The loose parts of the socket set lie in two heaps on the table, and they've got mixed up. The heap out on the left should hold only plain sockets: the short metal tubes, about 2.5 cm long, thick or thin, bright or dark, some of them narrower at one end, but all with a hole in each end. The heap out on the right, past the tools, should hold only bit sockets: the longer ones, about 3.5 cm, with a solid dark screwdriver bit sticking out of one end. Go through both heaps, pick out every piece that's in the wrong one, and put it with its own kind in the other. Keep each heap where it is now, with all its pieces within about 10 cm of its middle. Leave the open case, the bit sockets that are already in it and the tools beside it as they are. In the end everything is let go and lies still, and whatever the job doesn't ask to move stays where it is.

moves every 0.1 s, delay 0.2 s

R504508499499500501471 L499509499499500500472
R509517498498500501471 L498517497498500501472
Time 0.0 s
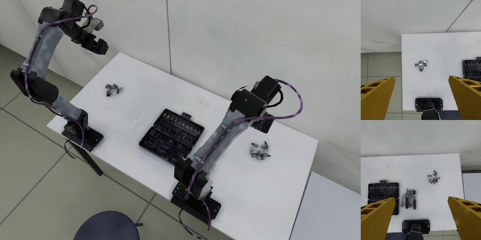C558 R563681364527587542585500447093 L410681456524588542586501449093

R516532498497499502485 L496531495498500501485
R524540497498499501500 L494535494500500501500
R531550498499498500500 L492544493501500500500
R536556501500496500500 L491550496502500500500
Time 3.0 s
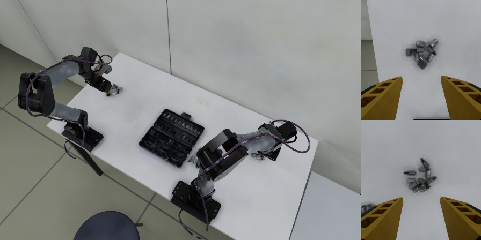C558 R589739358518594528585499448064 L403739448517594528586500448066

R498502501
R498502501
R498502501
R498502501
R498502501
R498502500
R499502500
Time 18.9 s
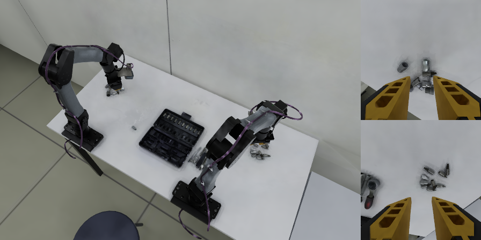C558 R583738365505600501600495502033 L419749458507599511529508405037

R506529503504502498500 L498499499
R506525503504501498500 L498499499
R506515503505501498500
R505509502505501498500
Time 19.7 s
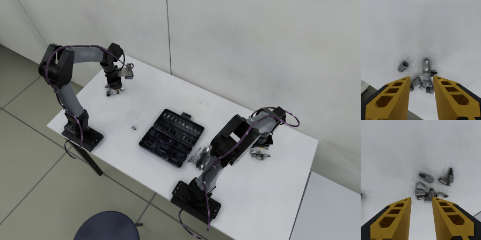C558 R585748366507600503600493501033 L418749458506599511529509405037

R502505500503501500500
R502505500503501500500
R502505500503501500500
R501505499503501500500
R500503500
hold
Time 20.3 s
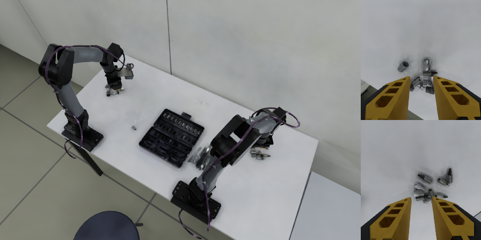C558 R586749366507600504600493500033 L418749458505599511529509405037

R500499502
hold
hold
hold
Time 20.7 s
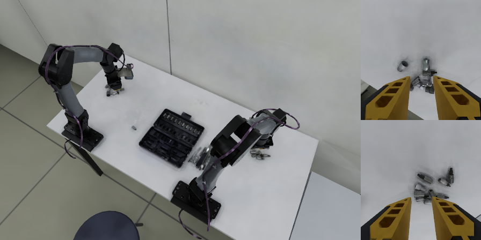C558 R586750366507600504600493500033 L418749458505599511529509405037

hold
hold
hold
R501498501
R501498500
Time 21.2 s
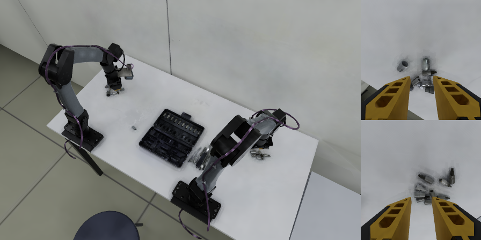C558 R586750366507600505600493500033 L418749458505599511529509405037

R500502499499500501506 L501503498498500500523
R500506497498500502506 L501507495496501501523
R499509497498500503500 L501510494495501502512
R498512497497500503500 L500513494494501503500
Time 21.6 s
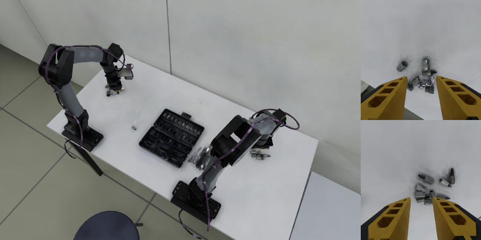C558 R586750366507600505600493499039 L418749458505599510528509404059

R497514497497500504500 L499517494493500503500
R497514497497500504500 L497519494493500503500
R497515497496500504500 L497519495493500503500
R497514497496500504500 L497519494493500503500
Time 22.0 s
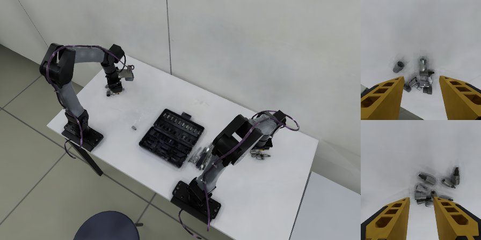C558 R585753365504600503600496499039 L418751456503600507527506404059

R497513497497500503500 L497519494493500503500
R497511497497500503500 L497519494493499503500
R497510498497500502500 L497517495494499503500
R497511497497500503500 L497517494494499503500
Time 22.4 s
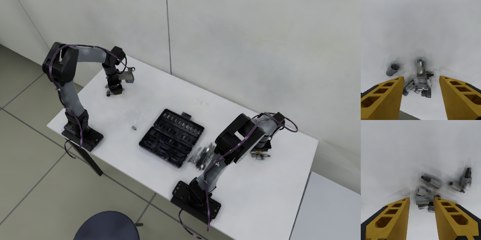C558 R585756364501600501600499499039 L418754455502600504527503404059

R496512497497500503500 L497517494493499503500
R496511497497500503500 L497516494494499503500
R497509497497500503500 L498514495495499502500
R497508497497500502500 L498511496496499502500
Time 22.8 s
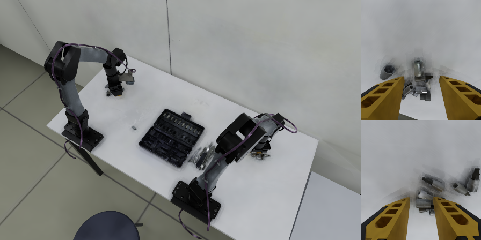C558 R584758364500600500600500499039 L417756455500600500527500404059

R497508497497500502500 L499510497496500502500
R497508497497500502500 L499510497496500502500
R497508497497500502500 L499510497496499501500
R497508497497500502500 L498509497496499501500
R497508497497500502500 L499509497497499501500
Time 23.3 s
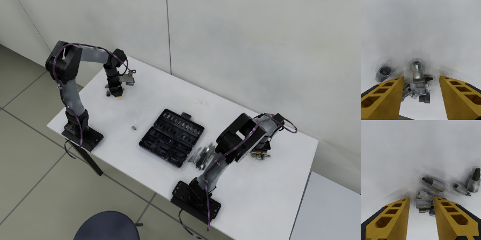C558 R584758364500600500600500499039 L417757454499600499527499404059

R497508497497500502500 L499509497497499501500
R497508497497500502500 L499509497497499501500
R497508497497500502500 L498509497497499501500
R497508497497500502500 L498509497497499501500
R497508497497500502500 L499508498497499501500
R497508497497500502500 L499508498497499501500
R497508497497500502500 L499508498497499501500
R497508497497500502500 L499507498
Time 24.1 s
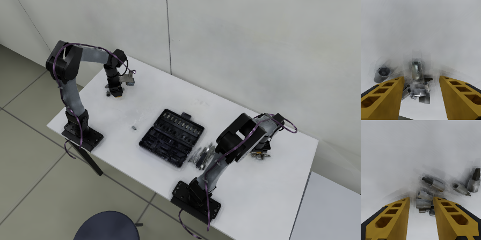C558 R584758364500600500600500499039 L417757454499600499527499404059

R497508497497500502500 L499506499
R497508497497500502500 L499506499
R497508497497500502500 L499506498
R497508497497500502500 L499506499
R497508497497500502500 L499506498
R497508497497500502500 L499506499
R497508497497500502500 L499506499
R497508497497500502500 L499506499
R497508497497500502500 L499506499
R497508497497500502500 L499506498
R497508497497500502500 L499505499
R497508497497500502500 L499505499
R497508497497500502480 L499505499498500501470
R497508497497500502480 L499505499498500501470
R496508497497500503489 L500505498498499500485
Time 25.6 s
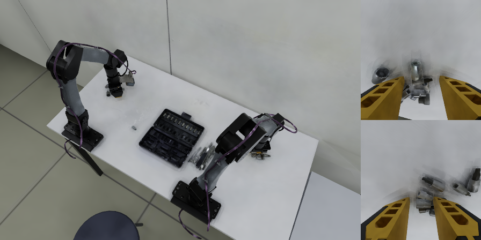C558 R585758364500600500600500499030 L417758454499600498527499404045

R496508496497500503500 L500505497
R495508496497500503500 L500505497
R495508496497499503500 L500505497
R496508496497500503506 L500505497498500500506
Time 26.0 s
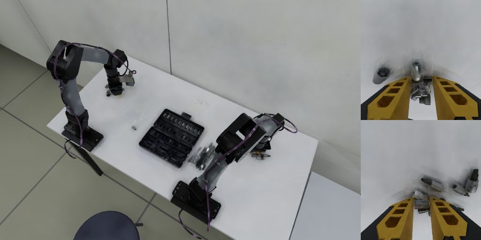C558 R585758364500600500600500499024 L417758454498600498527499404034

R496508496497500503500 L500505497
R495508496497500503500 L500505497
R496508496497499503500 L500505497
R495508496497499503500 L500505497
R495508496497500503500 L500505497
R496508496497500503500 L500505497
R496508496497500503500 L500505497
R495508496497500503500 L502496501501500498490
R495508496497499503500 L503486505505500496490
R495508496497499503500 L506469509510499494490
R496508496497500503500 L508451513515499491490
R496508496497500503500 L519442495512499492490
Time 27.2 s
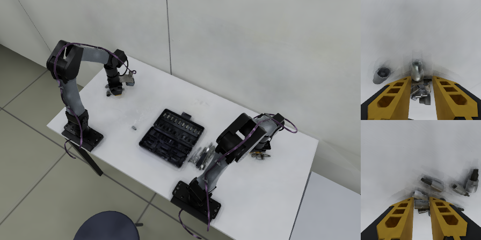C558 R585758364500600500600500499024 L417757454499600499527499404034

R495508496497500503500 L529443475507498495490
R495508496497499503500 L542461451500497498490
R495508496497500503500 L546475438498494500490
R496508496497500503500 L545485433497490501490
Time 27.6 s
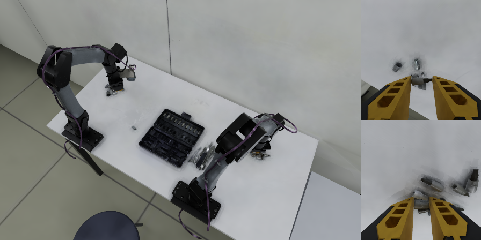C558 R585758364500600500600500499024 L424744451505599509524508403034

R495508496497500503500 L543488434497487501490
R495508496497500503500 L540490440498485501490
R496508496497500503500 L539491446499484501490
R496508496497500503500 L535502457499485501490
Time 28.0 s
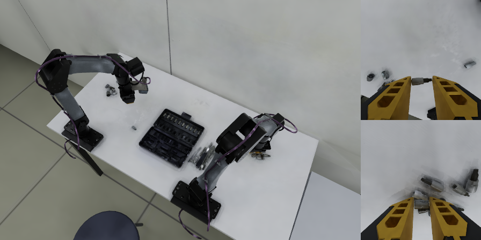C558 R585758364500600500600500499024 L440742427502600503522502402034

R496508496497499503500 L529515463498485501490
R495508496497499503500 L517527479498487501490
R495508496497500503500 L513533492499488498490
R496508496497500503500 L509533499500491496490
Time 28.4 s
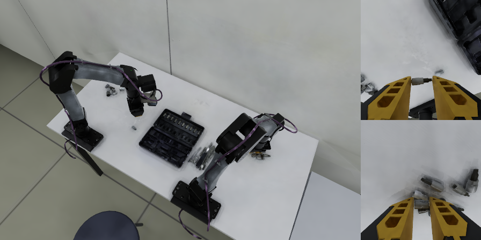C558 R585758364500600500600500499024 L450746410496600500530501405034

R496508496497500503500 L507532500500494496490
R495508496497499503500 L510524502500496495490
R495508496497500503500 L511519502500497494490
R496508496497500503500 L510511502500498494490
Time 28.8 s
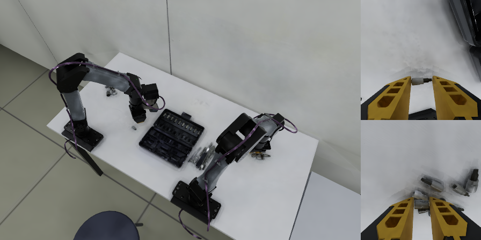C558 R585758364500600500600500499024 L450755410494600500535502406034

R496508496497500503500 L508506501500498495490
R496508496497499503500 L508503501500498496490
R495508496497499503500 L506503500500498496490
R496508496497500503500 L506503500500498496490
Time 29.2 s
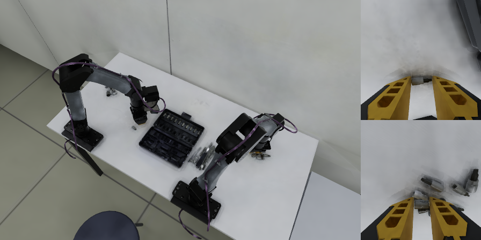C558 R585758364500600500600500499024 L450758410496600500536501407034

R496508496497500503500 L506503501500498496490
R495508496497500503500 L506503501500498496490
R495508496497500503500 L506503501500498496490
R496508496497500503500 L511492502501498492514
R496508496497499503500 L515481503502498488509
R496508496497499503500 L518467504503500483505
R495508496497500503500 L520453505505503480500
R495508496497500503500 L513447498504516483500
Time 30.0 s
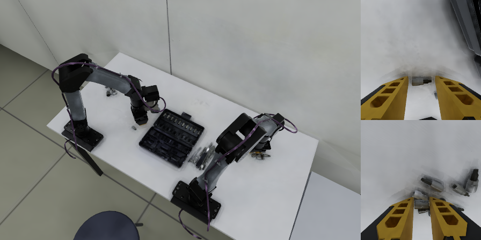C558 R585758364500600500600500499024 L452757410499600501536501407043

R495508496497500503500 L504449491504529490500
R495508496497499503500 L493463478505543497500
R496508496497500503500 L487475467506553499500
R496508496497500503500 L483488465506558500500
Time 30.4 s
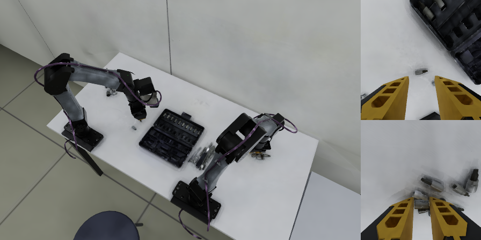C558 R585758364500600500600500499024 L454743409512599504517502401042

R495508496497499503500 L479498468506559501500
R495508496497499503500 L483509480506553501500
R496508496497500503500 L489515489505548500500
R495508496497500503500 L497515496503533497500
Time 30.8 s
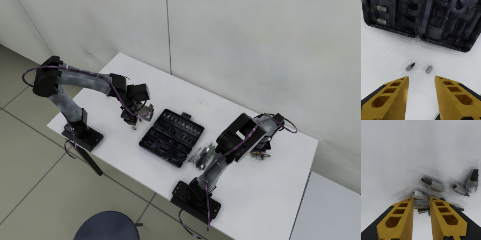C558 R585758364500600500600500499024 L449742399512599502467506406042

R496508496497500503500 L505512498502520494500
R495508496497500503500 L511508499501511492500
R495508496497500503500 L512507499500506493500
R496508496497499503500 L511504499500504494500
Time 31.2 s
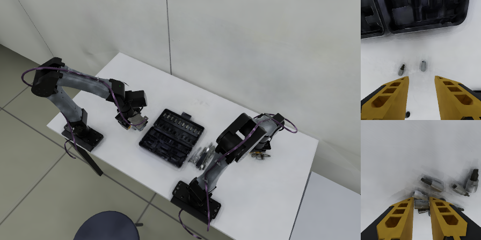C558 R585758364500600500600500499024 L444748397507600502440506420042

R496508496497500503500 L509502499500503495500
R495508496497500503500 L507501499500502495500
R495508496497500503500 L506501498499502496500
R495508496497499503500 L506500498499502496500
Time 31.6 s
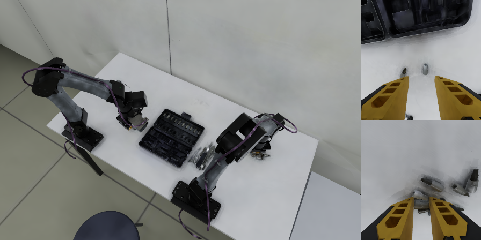C558 R585758364500600500600500499024 L446749398510599502438508422042

R496508496497500503500 L506499498499502496500
R496508496497500503500 L506499498499501496500
R495508496497499503500 L506499498499501496500
R495508496497499503500 L506499498499501497500
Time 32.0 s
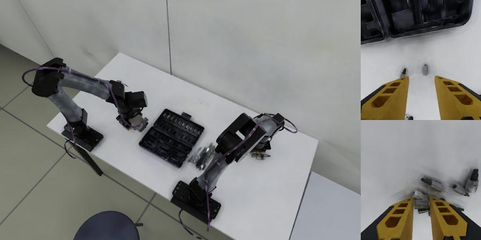C558 R585758364500600500600500499024 L446749398510599502437508423042

R495508496497500503500 L506499498499501496500
R495508496497500503500 L506499498499501496500
R495508496497500503500 L506499498499501496500
R496508496497500503500 L506499498499501496500
R495508496497499503500 L506499498499501497500
R496508496497500503500 L505499498499501497500
R496508496497500503500 L503499498
R495508496497499503500 L503499498
R495508496497499503500 L502499498
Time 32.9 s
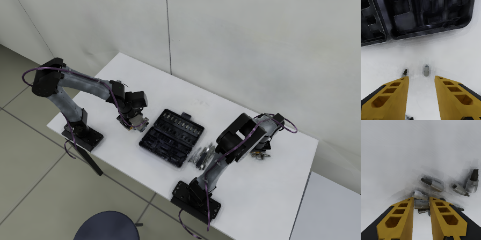C558 R585758364500600500600500499024 L446749398512599502437509423042

R495508496497500503500 L502499498
R496508496497500503500 L502499498
R496508496497500503500 L502499498
R495508496497499503500 L502499498
R495508496497499503500 L502499499
R495508496497499503500
R496508496497500503500
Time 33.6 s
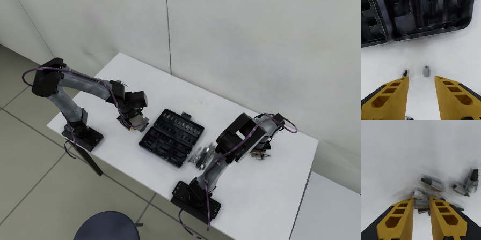C558 R585758364500600500600500499024 L447750397512599501437509423042

R495508496497500503500
R495508496497500503500
R495508496497499503500 L500501498500500500490
R496508496497499503500 L500503497500501501490
R496508496497500503500 L501505497500501501495
R495508496497500503500 L501506497500501502500
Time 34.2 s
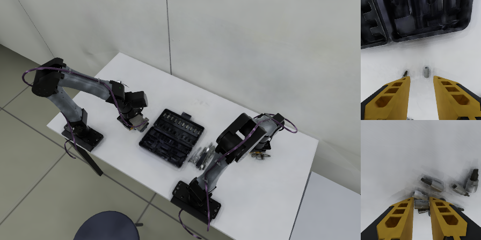C558 R585758364500600500600500499024 L447750397513599501436509423035

R495508496497500503500 L498510498500501504500
R495508496497500503500 L496513499500500506500
R496508496497500503500 L494515500500500507500
R495508496497499503500 L494515500499500507500
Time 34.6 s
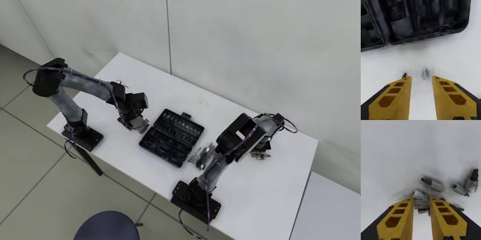C558 R585758364500600500600500499024 L447751396511599501435508424033

R495508496497499503500 L494514500500500507500
R495508496497500503500 L493513500500500507500
R496508496497500503500 L494511500500500506500
R496508496497500503500 L494510500500500506500
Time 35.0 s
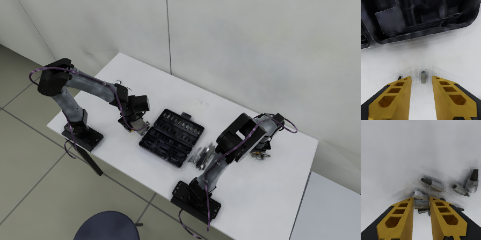C558 R585758364500600500600500499024 L446755396506600500435504424033

R495508496497499503500 L494510500500500506500
R495508496497500503500 L493511500500500506500
R496508496497500503500 L495508500500500505500
R495508496497500503500 L496506500500500503500
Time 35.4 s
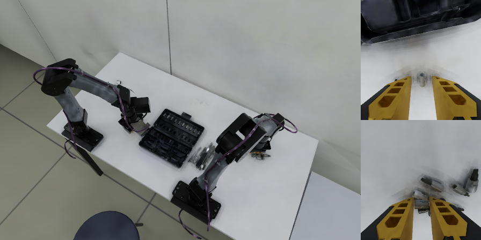C558 R585758364500600500600500499024 L445757396503600500435501424033

R495508496497499503500 L496504500
R496508496497500503500 L496503500
R495508496497499503500 L496503500
R495508496497499503500 L496503500
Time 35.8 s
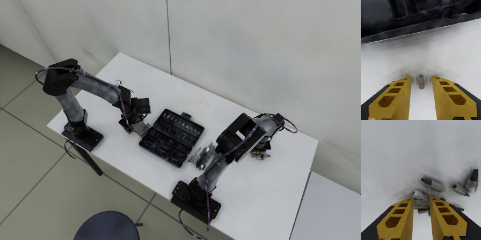C558 R585758364500600500600500499023 L445758396501600500435501424033

R496508496497500503500 L496503500
R495508496497500503500 L496503500
R495508496497500503500 L496503500
R496508496497499503500 L496503500
R495508496497499503500 L496503500
R495508496497500503500 L496503500
R495508496497500503500 L496503500
R496508496497500503500 L497503500500500503476
R495508496497500503500 L497503500500500503476
R495508496497499503500 L498503502501499502488
R496508496497499503500 L498500502
